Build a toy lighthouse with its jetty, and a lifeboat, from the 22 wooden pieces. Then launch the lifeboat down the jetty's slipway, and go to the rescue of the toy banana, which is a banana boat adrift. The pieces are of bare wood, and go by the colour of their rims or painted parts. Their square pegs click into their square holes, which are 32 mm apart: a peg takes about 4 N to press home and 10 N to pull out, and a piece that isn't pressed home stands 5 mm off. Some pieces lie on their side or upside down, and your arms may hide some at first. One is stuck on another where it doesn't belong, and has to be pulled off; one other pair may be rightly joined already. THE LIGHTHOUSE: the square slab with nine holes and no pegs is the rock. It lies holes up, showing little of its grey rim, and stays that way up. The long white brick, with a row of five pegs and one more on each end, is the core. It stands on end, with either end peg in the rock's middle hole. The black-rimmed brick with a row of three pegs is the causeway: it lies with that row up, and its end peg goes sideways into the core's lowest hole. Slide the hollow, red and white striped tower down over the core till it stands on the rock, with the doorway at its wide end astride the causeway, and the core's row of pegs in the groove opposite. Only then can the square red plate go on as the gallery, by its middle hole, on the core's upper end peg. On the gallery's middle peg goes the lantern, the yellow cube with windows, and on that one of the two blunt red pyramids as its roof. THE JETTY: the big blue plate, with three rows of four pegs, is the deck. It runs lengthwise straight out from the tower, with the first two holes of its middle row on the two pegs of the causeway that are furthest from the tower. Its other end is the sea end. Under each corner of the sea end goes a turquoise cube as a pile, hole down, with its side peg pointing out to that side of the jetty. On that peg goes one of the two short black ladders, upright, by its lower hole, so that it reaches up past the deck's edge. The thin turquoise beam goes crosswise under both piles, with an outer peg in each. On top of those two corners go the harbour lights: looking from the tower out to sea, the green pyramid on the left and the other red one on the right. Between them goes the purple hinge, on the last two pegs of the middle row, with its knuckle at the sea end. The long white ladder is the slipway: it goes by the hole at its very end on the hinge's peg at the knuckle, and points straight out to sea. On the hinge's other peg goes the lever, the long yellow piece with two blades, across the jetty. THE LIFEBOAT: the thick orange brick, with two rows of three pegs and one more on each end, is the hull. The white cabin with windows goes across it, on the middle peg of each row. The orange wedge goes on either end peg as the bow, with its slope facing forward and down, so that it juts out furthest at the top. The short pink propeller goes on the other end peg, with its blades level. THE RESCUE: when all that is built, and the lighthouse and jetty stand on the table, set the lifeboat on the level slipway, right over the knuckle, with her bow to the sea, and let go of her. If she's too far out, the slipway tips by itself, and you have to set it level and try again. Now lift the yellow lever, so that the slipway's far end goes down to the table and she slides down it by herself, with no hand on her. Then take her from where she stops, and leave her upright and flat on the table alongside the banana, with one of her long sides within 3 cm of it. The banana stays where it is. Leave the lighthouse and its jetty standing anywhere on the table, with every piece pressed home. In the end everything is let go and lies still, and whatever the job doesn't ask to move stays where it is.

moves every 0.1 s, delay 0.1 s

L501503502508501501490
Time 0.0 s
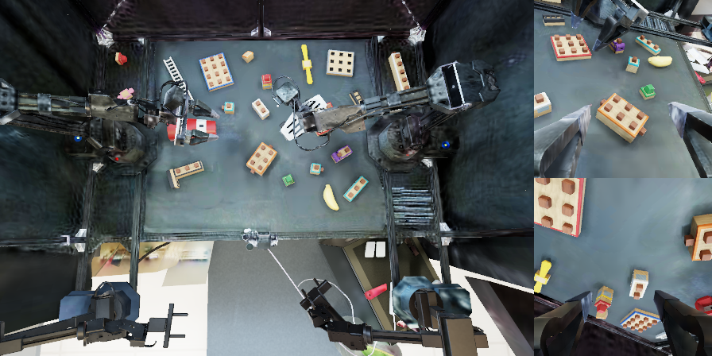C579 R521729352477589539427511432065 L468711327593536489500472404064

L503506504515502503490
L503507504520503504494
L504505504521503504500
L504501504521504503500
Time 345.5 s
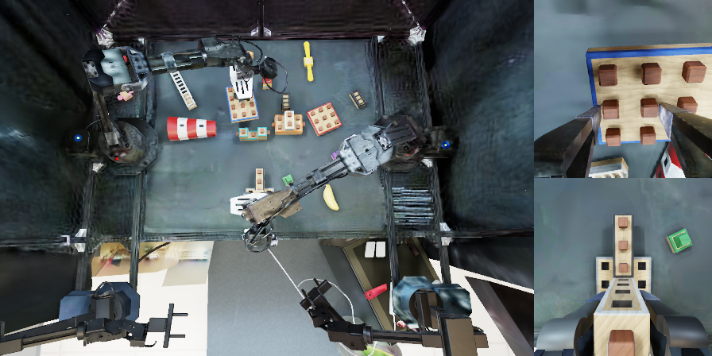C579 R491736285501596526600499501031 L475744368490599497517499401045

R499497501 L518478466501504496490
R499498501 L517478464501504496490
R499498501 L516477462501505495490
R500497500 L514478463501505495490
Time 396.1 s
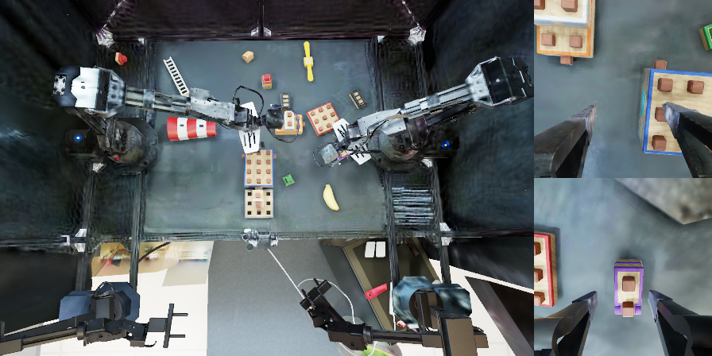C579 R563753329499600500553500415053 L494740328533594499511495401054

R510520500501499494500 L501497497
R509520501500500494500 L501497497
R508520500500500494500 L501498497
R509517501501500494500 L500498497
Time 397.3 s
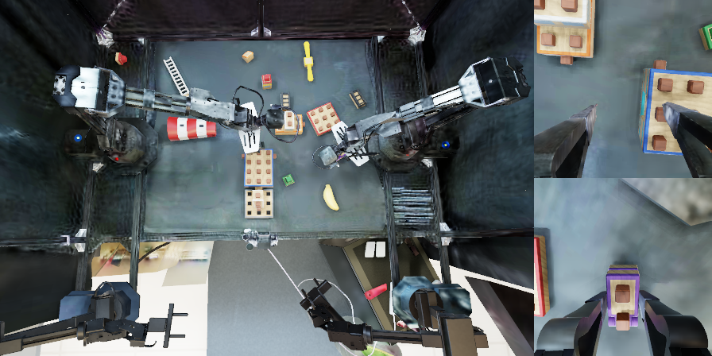C579 R563757329499600500553500415031 L494739328533594499511495401054

R510511501501500494490 L501496498
R509511500500500494490 L502497497
R509511500500500494490 L501497497
R510511501501500494490 L501498497
R510511501500500494490 L500499497
R509511500500500494490 L501497497
R510511500500500494490 L501497497
R509511501501500494490 L501498498
R510511501500500494490 L501497498
R510511501501500494490 L500499498
R510512500500500494490 L501497497
R510511501500500494490 L501497498
R509511501501500494490 L501498498
R509511500501500494490 L501497499
R510511500500500494490 L501497498
R510511501500500494490 L500498498
R509511501501500494490 L500498498
R510511501501500494490 L500499498
R510511501500500494490 L501498499
R509511500500500494490 L501498499
R509511500501500494490 L501497498
R510511501501500494490 L501498498
R510511501500500494490 L500499498
R510511500500500494490 L500498498
R509511501501500494490 L501499498
R510511501501500494490 L501498498
R510511501500500494490 L501498499
R509511500500500494490 L501498498
R509511501501500495490 L501498498
R509511500501500494490 L501498498
R510511501501499494490 L501498498
R509511500500500494490 L501498498
R510511501500500494490 L501497499
R509511501500500494490 L501498498
R510511501501500494490 L501498497
R509511500500500494490 L501498498
R509511500500500494490 L501498499
R509511501500500494490 L500499497
R510511501501500494490 L501498498
R509511501501500494490 L501498498
R506497499500500495490 L493480498
R503484498500500496490 L485463498500500498500
R492476498500507496490 L486466502500498492500
R482478497500515496490 L490482508501496486500
R475483497500520496490 L494500510501496483500
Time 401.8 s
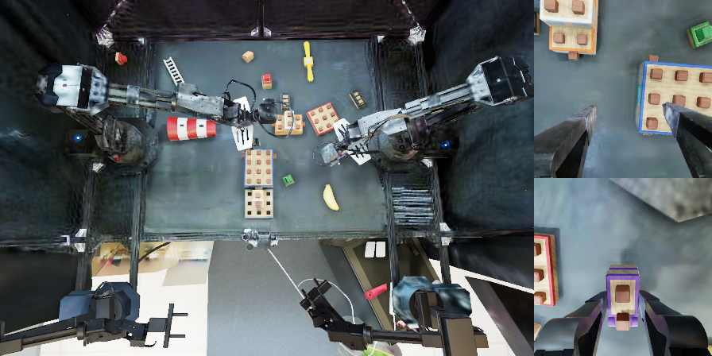C579 R561748329499600500546500411031 L491729329542591500512494401054

R471488497500521497490 L494507510501496482500
R471491497500522496490 L494513508500497483500
R470493497500522496490 L492516505499499483500
R470495498501522496490 L489519501497501484500
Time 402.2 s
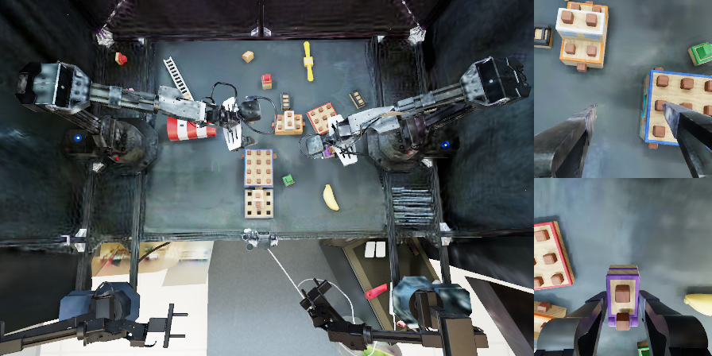C579 R551742328498600499521499402031 L490732330561580502513492401054

R469495498501522497490 L486519499496501484500
R469496498500522497490 L482521495495502486500
R470497499500521496490 L478523491494503487500
R470498498500521496490 L473522486492505489500
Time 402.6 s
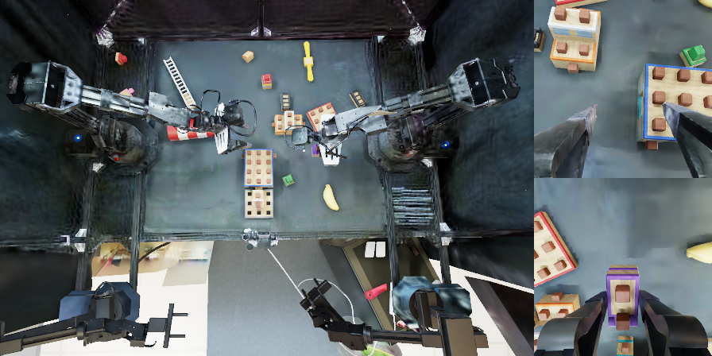C579 R542737327498600499494499400031 L486737327575566496509484402054

R470498499501522496490 L470520481491508489500
R471500499501522497490 L478515487494506494500
R471501499500521497490 L488510496497503498500
R471501498500520497490 L495507501
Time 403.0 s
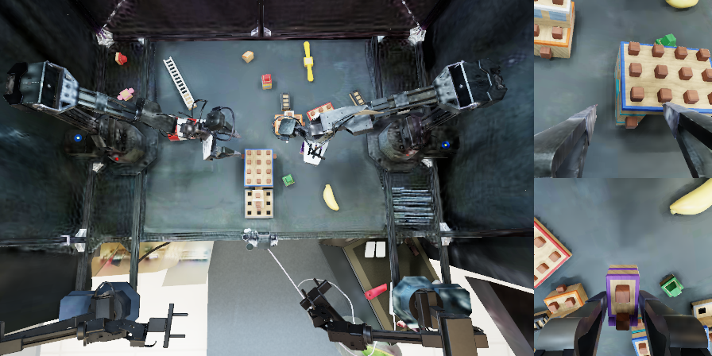C579 R533733326497600499467498405031 L479740322581557485499476403054

R470502500500521497490 L497508503
R470503500500522496490 L498507503
R471504500500522496490 L498509503
R472504500500521496490 L498508504
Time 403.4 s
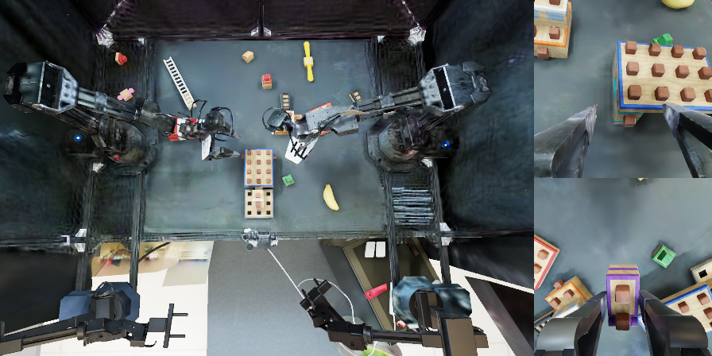C579 R524730324498600499443498418031 L479740322581557485499476403054

R472505500500521497490 L498508503500498502500
R471505501500521497490 L498508502
R472506501500522497490 L497508502
R472507501501522497490 L497509501
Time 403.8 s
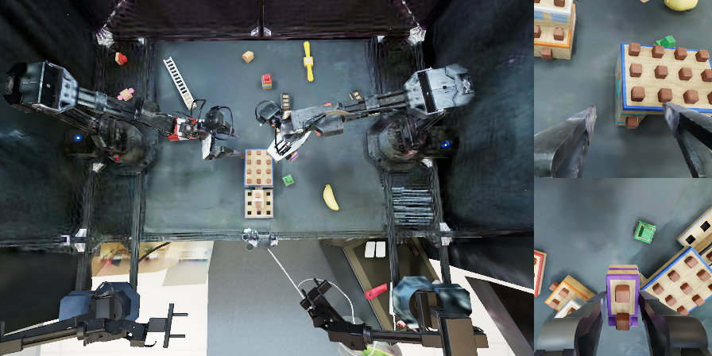C579 R515728323498600498424497435031 L479740323581556486500476403054

R473507501501522497490 L497509500
R474508501500521497490 L497508500
R474508501500521497490 L498508499
R475510502500521497490 L497508500
